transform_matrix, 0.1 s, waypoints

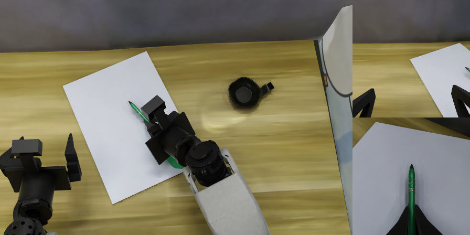R 523 66 22, 63 54 -56, 65 -76 -1, 7. L 448 256 134, 94 1 -35, 1 -100 -1, 89. Camera 158 20 952, 38 -1 -93, -3 -100 0
right matrix: 0.429 0.646 0.631 0.523 0.357 -0.763 0.539 0.066 0.830 -0.006 -0.558 0.022; gripper: 0.007
left matrix: 0.352 0.011 0.936 0.448 -0.008 -1.000 0.014 0.256 0.936 -0.012 -0.352 0.134; gripper: 0.089

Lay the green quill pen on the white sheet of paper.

right matrix: 0.422 0.647 0.635 0.523 0.356 -0.762 0.540 0.067 0.834 -0.002 -0.552 0.023; gripper: 0.000
